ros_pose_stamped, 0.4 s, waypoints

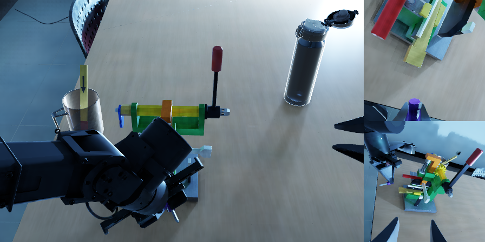R 312 -238 260, 31 92 -23, 90 -21 37, 27. L 324 0 90, 50 -20 -84, 38 -82 42, 10. Camera -58 -41 600, 75 3 -65, 5 -100 0
right_pose: {position: {x: 0.3119, y: -0.2383, z: 0.2599}, orientation: {x: -0.537, y: -0.573, z: -0.563, w: 0.257}}
right_gripper: {position: 0.0272}
left_pose: {position: {x: 0.3242, y: 0.0004, z: 0.0897}, orientation: {x: 0.928, y: 0.244, z: 0.225, w: 0.169}}
left_gripper: {position: 0.0096}

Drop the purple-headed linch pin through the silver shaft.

right_pose: {position: {x: 0.3120, y: -0.2384, z: 0.2601}, orientation: {x: -0.537, y: -0.573, z: -0.563, w: 0.256}}
right_gripper: {position: 0.0280}
left_pose: {position: {x: 0.2916, y: -0.0182, z: 0.1844}, orientation: {x: 0.884, y: 0.110, z: 0.412, w: 0.194}}
left_gripper: {position: 0.0000}
